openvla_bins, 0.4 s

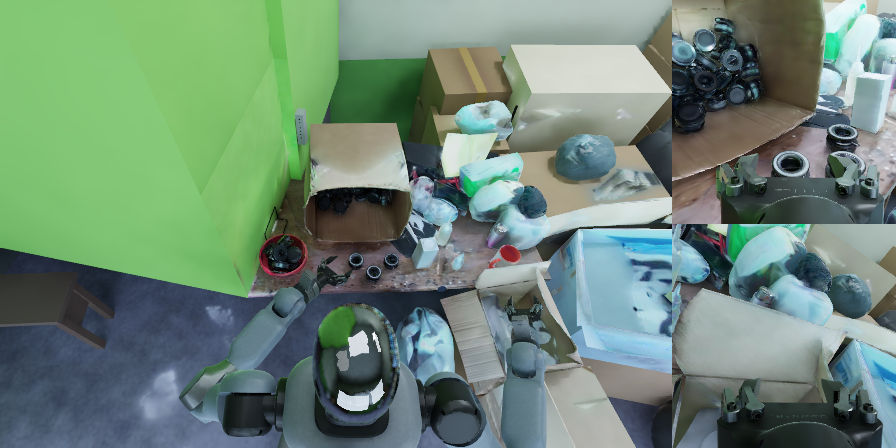R 642 252 1303, 37 -44 82, 86 -16 -48, 67. L 33 147 1426, 62 -36 70, 74 55 -38, 79. Camera 1369, 0 -57 -83

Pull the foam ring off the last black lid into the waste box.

125 124 123 128 128 128 166 128 128 128 128 128 128 199
